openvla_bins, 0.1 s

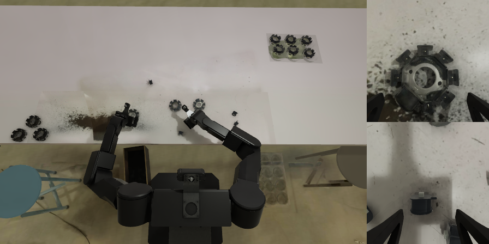R 48 -9 1223, -22 11 97, 71 -66 23, 62. L -347 -28 1236, 15 -16 98, 95 29 -10, 98. Camera 1194, 1 -33 -94

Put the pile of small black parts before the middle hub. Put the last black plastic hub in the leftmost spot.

127 128 130 128 128 128 161 129 127 129 128 128 128 255
